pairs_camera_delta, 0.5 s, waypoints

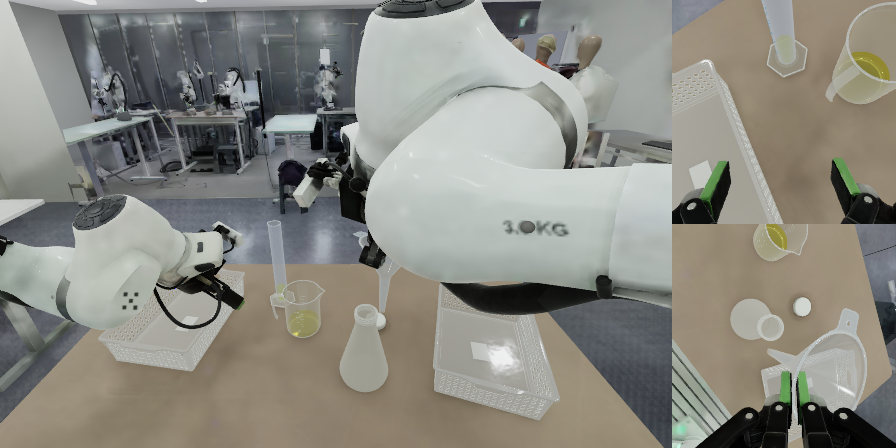R 68 50 492, 1 59 81, 40 -74 54, 4. L -247 164 704, 21 53 82, 84 34 -43, 84. Camera 591, -1 -90 -45

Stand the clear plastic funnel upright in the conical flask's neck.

R: position x=-22 y=+0 z=+5 rotation rx=+5.8 ry=+1.0 rz=-1.4 grip=-4
